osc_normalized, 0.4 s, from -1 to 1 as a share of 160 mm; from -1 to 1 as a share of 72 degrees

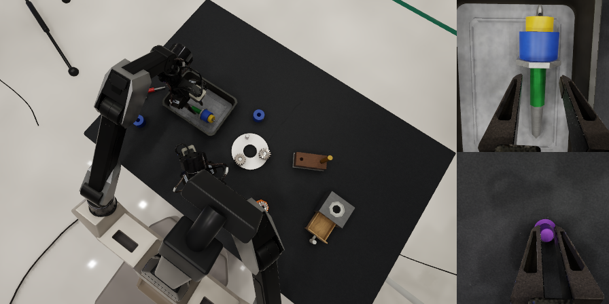R 247 150 22, 25 44 -86, 86 -52 -2, 14. L 419 275 70, 2 -53 -85, -100 -3 -1, 33. Camera 208 -21 855, 18 13 -98, 59 -80 0

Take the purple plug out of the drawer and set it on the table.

[0.007, 0.010, 0.012, 0.009, -0.004, -0.002, 0.45, -0.039, 0.046, 0.012, -0.001, 0.004, 0.011, -0.19]
